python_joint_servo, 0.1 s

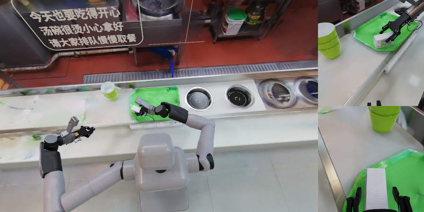R joints 59 26 -68 -102 73 51 -16, 460 125 175, 42 65 -63, 85 -53 2, 62. L joints -63 120 74 -102 -65 6 -68, 307 432 258, 49 -59 -64, -77 -64 0, 10. Camera -118 5 1322, 46 -3 -89, -10 -99 -2
right.servo_j([1.038, 0.447, -1.179, -1.787, 1.271, 0.887, -0.279])
right.gripper.move(0.062)
left.servo_j([-1.106, 2.099, 1.288, -1.773, -1.138, 0.106, -1.183])
left.gripper.move(0.010)

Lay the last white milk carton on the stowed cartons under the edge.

right.servo_j([1.053, 0.446, -1.199, -1.782, 1.288, 0.871, -0.287])
right.gripper.move(0.024)
